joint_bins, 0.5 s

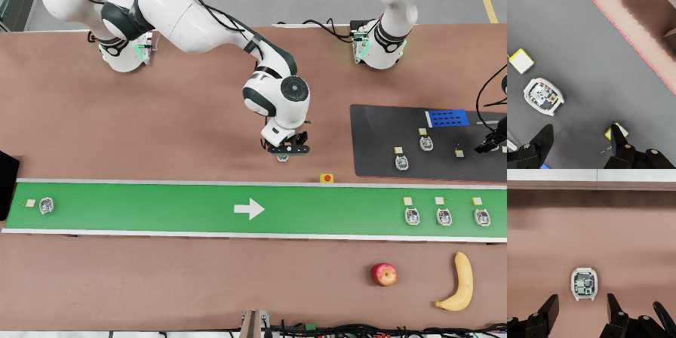R joints 50 55 8 -63 -8 119 59, 432 113 79, 1 0 -100, 1 -100 1, 58. L joints 13 16 20 -136 -13 151 1, 418 823 62, 2 0 -100, 69 -72 1, 67. Camera 859 22 1055, -33 -1 -94, 0 100 -2

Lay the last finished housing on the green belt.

128 128 128 128 128 128 128 167 127 135 139 136 117 124 73 189
